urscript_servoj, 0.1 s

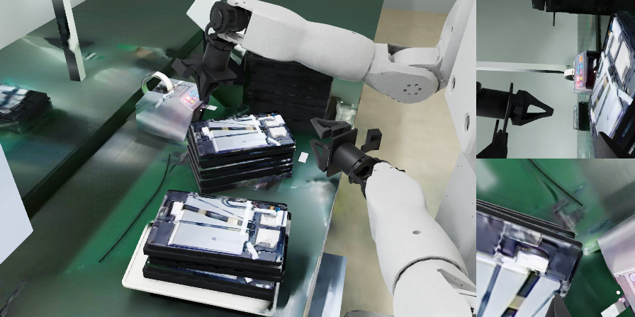R joints -16 -15 6 92 72 -48 88, 626 -262 212, 30 5 -95, 73 -66 19, 0. L joints 28 30 -94 -102 -48 35 -24, 349 -178 202, 67 -74 1, -2 -3 -100, 58. Camera 360 687 788, 15 -77 -62, -98 -19 1
servoj([-0.2726, -0.2595, 0.1040, 1.6143, 1.2600, -0.8310, 1.5421]) # right
rq_move(255) # right
servoj([0.4865, 0.5149, -1.6446, -1.7824, -0.8387, 0.6145, -0.4103]) # left
rq_move(91) # left

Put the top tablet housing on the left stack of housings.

servoj([0.5179, 0.5099, -1.6796, -1.7686, -0.8233, 0.6444, -0.4188]) # left
rq_move(89) # left
